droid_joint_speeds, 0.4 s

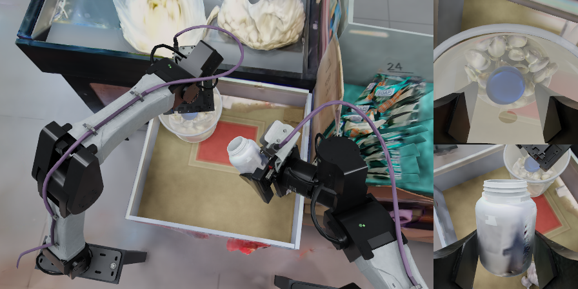R joints 30 66 53 -16 -32 -14, 253 -65 231, 37 83 -41, 91 -42 -4, 62. L joints -29 122 103 -53 -18 -41, 418 111 90, 41 12 -90, 25 -97 -1, 73. Camera 74 -20 857, 31 5 -95, 17 -99 0

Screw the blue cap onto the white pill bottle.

[0.00, 0.00, 0.00, 0.00, 0.00, 0.00, 0.75, 0.00, 0.01, 0.02, -0.02, 0.00, 0.01, 0.37]
